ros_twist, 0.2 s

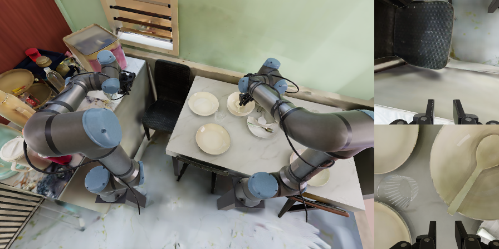R 519 -382 179, -6 20 -98, 29 -93 -20, 25. L 551 365 219, 20 -4 -98, -97 16 -21, 25. Camera -174 -13 1019, 52 -1 -85, 3 -100 3

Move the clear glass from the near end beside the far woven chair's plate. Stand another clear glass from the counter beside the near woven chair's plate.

right_twist: {linear: {x: 0.002, y: 0.210, z: -0.065}, angular: {x: -0.01, y: 0.00, z: 0.37}}
right_gripper: {position: 0.025}
left_twist: {linear: {x: 0.037, y: 0.264, z: 0.024}, angular: {x: 0.00, y: 0.02, z: 0.35}}
left_gripper: {position: 0.025}
